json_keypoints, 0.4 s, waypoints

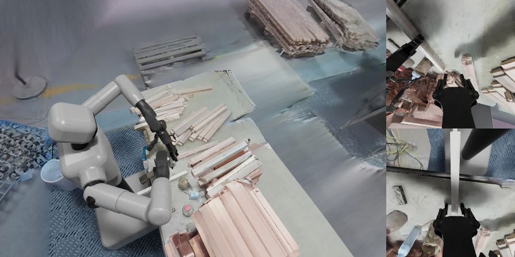R 281 -170 25, -11 0 -99, 0 100 0, 40. L 411 -75 81, 18 -42 -89, 47 83 -30, 42. Camera 247 -653 1238, 25 51 -82, 89 -45 -1
{"right": {"points": [294.4, -169.9, 144.2, 281.1, -199.6, 24.9, 281.1, -139.9, 24.9]}, "left": {"points": [389.6, -25.2, 188.3, 425.3, -49.7, 72.1, 396.4, -101.2, 90.7]}}

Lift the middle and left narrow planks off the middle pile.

{"right": {"points": [312.0, -169.8, 231.1, 297.0, -215.7, 112.0, 298.7, -123.8, 111.9]}, "left": {"points": [454.3, 34.0, 231.0, 513.0, 59.0, 119.4, 501.2, -31.9, 131.0]}}
